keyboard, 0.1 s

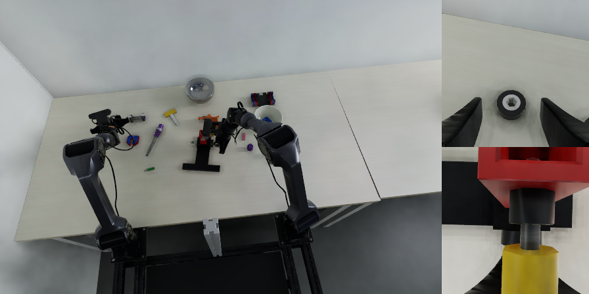R -27 972 543, -33 94 2, 7 0 100, 15. L -518 948 657, -32 51 80, 93 0 37, 52. Camera 998, -1 88 47, 100 1 0

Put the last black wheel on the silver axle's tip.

R> x15 L> a1 f2 w1 q1
